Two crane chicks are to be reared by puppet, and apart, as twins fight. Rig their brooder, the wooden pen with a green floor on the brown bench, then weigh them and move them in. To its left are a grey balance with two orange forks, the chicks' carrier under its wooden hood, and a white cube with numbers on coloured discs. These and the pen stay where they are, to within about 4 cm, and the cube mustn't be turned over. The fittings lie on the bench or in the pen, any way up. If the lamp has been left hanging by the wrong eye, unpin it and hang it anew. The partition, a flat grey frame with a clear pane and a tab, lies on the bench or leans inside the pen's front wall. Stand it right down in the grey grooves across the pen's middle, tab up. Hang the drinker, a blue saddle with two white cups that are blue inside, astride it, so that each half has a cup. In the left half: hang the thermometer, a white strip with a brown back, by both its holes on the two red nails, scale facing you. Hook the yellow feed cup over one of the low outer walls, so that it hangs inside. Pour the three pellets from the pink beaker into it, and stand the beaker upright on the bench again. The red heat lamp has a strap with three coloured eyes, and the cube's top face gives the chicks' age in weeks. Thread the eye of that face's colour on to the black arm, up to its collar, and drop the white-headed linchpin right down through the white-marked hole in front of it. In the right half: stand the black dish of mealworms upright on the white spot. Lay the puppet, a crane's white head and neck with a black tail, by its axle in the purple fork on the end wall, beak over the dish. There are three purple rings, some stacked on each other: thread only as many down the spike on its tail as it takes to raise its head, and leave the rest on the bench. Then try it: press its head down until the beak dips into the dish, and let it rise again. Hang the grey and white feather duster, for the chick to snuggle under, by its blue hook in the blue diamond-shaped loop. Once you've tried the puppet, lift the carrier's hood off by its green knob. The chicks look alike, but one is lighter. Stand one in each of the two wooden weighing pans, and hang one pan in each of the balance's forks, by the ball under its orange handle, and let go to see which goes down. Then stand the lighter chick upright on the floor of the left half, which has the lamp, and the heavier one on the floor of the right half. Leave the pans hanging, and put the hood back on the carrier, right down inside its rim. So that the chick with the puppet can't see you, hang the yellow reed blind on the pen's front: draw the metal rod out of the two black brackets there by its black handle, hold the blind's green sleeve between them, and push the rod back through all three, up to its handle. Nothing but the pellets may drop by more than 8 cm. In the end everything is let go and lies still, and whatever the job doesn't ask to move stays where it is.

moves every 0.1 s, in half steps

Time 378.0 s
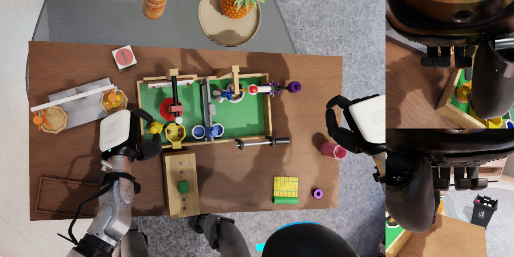C601 R613675249489591540521542411000e621636165 L513701239561577516462511592031e474636171

L473456489
L475454487
L491454476502502496500
L510454467504506494500
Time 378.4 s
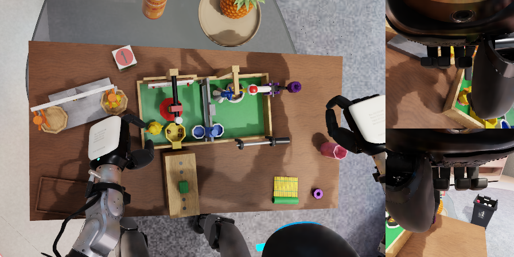C601 R613675249489591540521542411000e621636165 L509694235562577515463511592031e470629167

L526452455506510494500
L531446448508512492500
L537450440510516492508
L537456440512516491508
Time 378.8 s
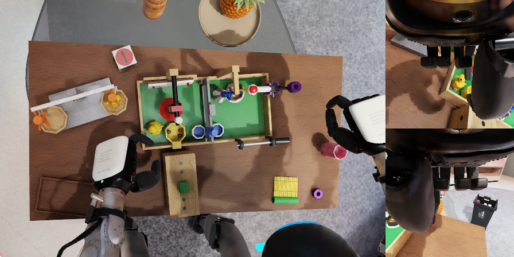C601 R613675249489591540521542411000e621636165 L513687224566574512470511595034e467622159

L535462444512516493506
L533474442512518495513
L535486436512520497513
L531494440510518498507
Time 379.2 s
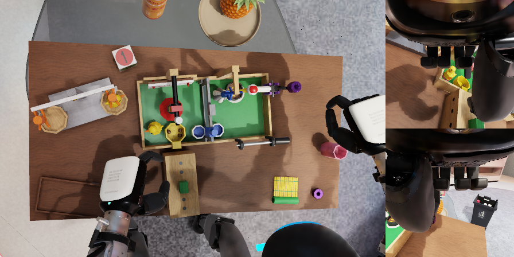C601 R613675249489591540521542411000e621636165 L518682214568572511480504598044e467617153

L531504442506518496500
L526512451502514496500
L522516453500512498500
L514516463498508498500
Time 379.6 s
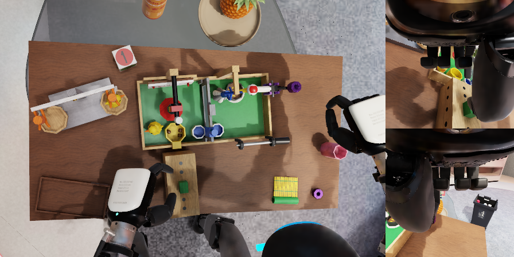C601 R613675249489591540521542411000e621636165 L522683207570571508489500599044e468616151

L513518471
L513520477
L515522479
L513522481496500500500
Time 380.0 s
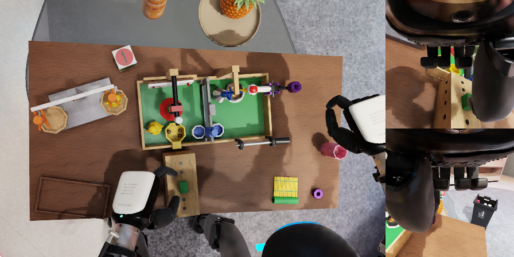C601 R613675249489591540521542411000e621636165 L525685206571570507491499600044e468618150

L511522479
L511522479494502500500
L511520481494502500500
L507516482494500500500
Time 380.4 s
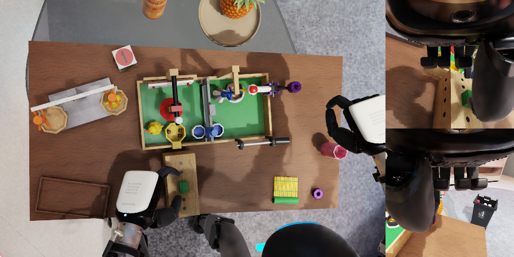C601 R613675249489591540521542411000e621636165 L526687205570571507492498600044e469620150

L505514480492500500500
L503510484494500500500
L505508484
L505508484
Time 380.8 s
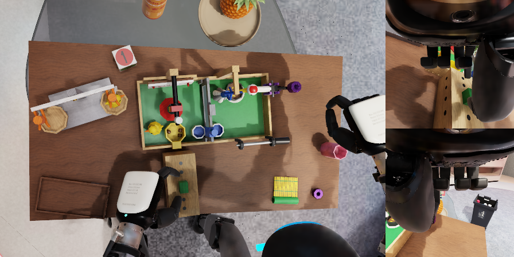C601 R613675249489591540521542411000e621636165 L526688205570571506492499600045e469620150

L503508484494498498500
L503504490
L502504494
L502502494
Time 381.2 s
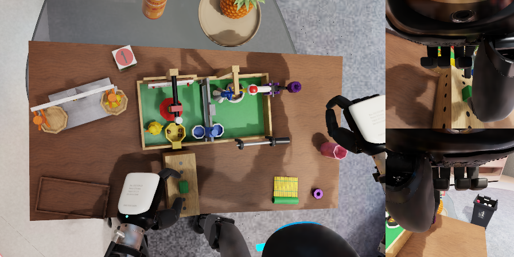C601 R613675249489591540521542411000e621636165 L527688204570571506492500600045e469620150

L502502496
hold
hold
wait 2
L506506502
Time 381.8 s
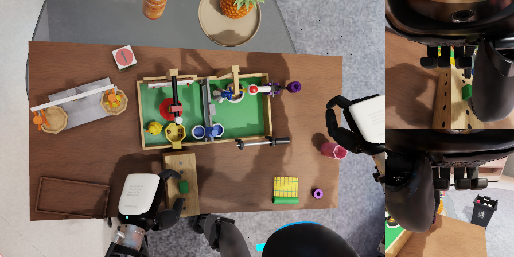C601 R613675249489591540521542411000e621636165 L527688203571571505491501600045e470621150

L512512499
L512516497
L506512498
L506512498
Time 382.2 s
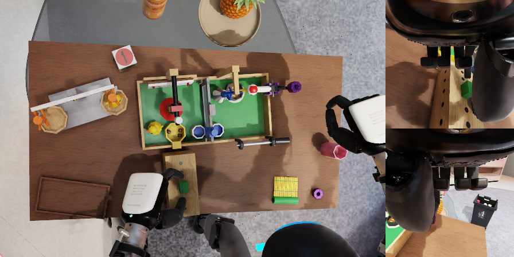C601 R613675249489591540521542411000e621636165 L529690203571570506491502600045e471623150

L508512498
L510514498
L510514496
L508510498
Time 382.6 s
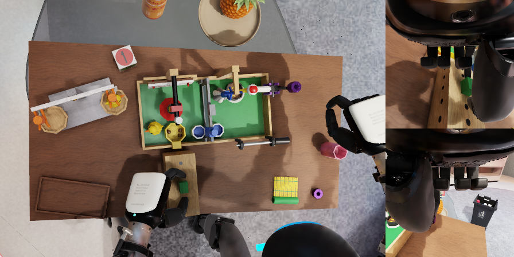C601 R613675249489591540521542411000e621636165 L531692203571570505491502600045e472626150

L504506498
hold
L500502498500502502460
L500502500500502502460
